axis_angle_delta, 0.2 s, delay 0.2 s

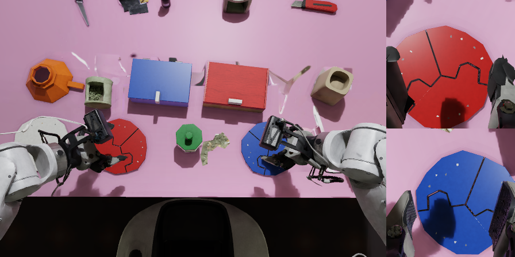R 338 -183 97, 15 60 -78, 93 -35 -9, 70. L 331 198 99, 33 -64 -69, -87 -50 5, 70. Camera 229 3 925, 17 0 -98, 2 -100 0

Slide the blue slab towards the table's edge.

right position: 2.1 -0.8 -1.9; rotation: 0.56 -0.03 0.83 0.2
left position: 0.0 0.0 0.0; gripper: 7.0
